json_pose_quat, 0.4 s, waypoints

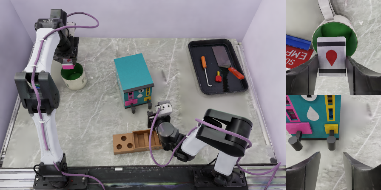R 265 -56 76, 95 27 -17, 28 -96 -1, 42. L 473 313 157, 34 1 -94, 1 -100 0, 45. Camera -174 22 975, 50 -3 -87, -2 -100 3
{"right": {"position": [0.265, -0.056, 0.076], "rotation": [0.091, -0.758, -0.105, -0.637], "gripper": 0.042}, "left": {"position": [0.473, 0.313, 0.157], "rotation": [0.003, -0.985, -0.006, -0.171], "gripper": 0.045}}

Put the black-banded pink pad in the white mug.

{"right": {"position": [0.278, -0.049, 0.074], "rotation": [0.092, -0.757, -0.104, -0.638]}, "left": {"position": [0.476, 0.312, 0.140], "rotation": [0.005, -0.984, -0.006, -0.177], "gripper": 0.000}}
